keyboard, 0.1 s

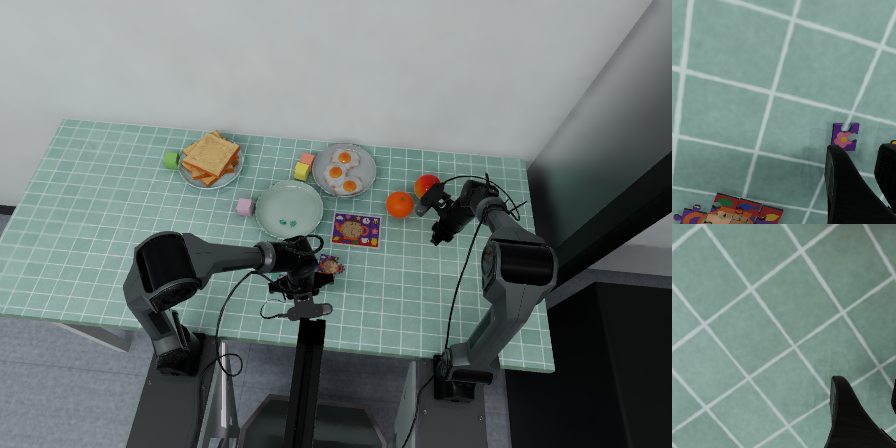R 285 941 472, -11 99 10, 66 0 75, 29. L -62 948 308, 0 100 0, -99 0 -17, 21. Camera 979, 2 89 46, 100 -2 0

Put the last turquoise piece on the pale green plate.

-
